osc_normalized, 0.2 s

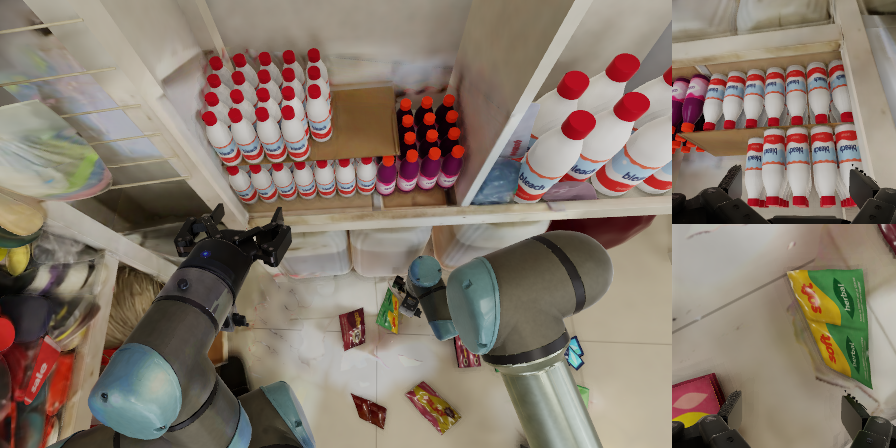R 409 -17 55, -1 -2 -100, 37 93 -2, 81. L 375 307 731, 84 0 -54, -1 100 -1, 88. Camera 166 111 1253, 36 11 -93, 13 -99 -7

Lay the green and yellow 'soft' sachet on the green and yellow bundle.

[-0.074, 0.218, 0.007, 0.017, 0.003, 0.233, -0.86, 0.000, 0.000, 0.000, 0.000, 0.000, 0.000, -1.00]
